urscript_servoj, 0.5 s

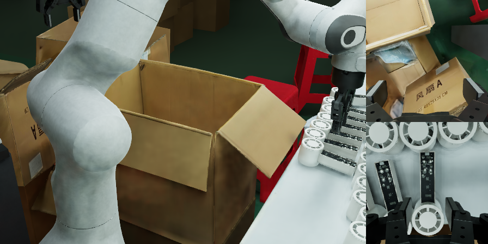R joints -9 33 -2 -96 2 129 20, 665 -440 143, 0 0 -100, -97 -23 0, 39. L joints 0 -41 -1 -153 0 112 44, 325 302 318, -1 1 -100, -100 0 1, 85. Camera -314 -893 688, 60 64 -48, 73 -69 0
servoj([-0.1634, 0.5709, -0.0416, -1.6755, 0.0262, 2.2470, 0.3417]) # right
rq_move(139) # right
servoj([0.0004, -0.7175, -0.0162, -2.6785, 0.0080, 1.9481, 0.7708]) # left
rq_move(0) # left

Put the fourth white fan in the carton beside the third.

servoj([-0.1826, 0.6546, -0.0368, -1.6601, 0.0258, 2.3156, 0.3256]) # right
